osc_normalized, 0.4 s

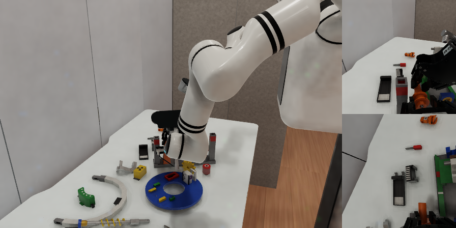R 416 -27 71, 53 -3 -85, -78 -41 -48, 22. L 401 9 66, 40 -77 -50, -88 -47 1, 35. Camera 117 763 515, 32 -88 -37, -94 -34 0

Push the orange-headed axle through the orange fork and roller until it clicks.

[-0.121, 0.013, 0.188, 0.000, 0.000, 0.000, 0.33, -0.090, 0.174, 0.115, 0.001, 0.000, 0.001, -0.07]
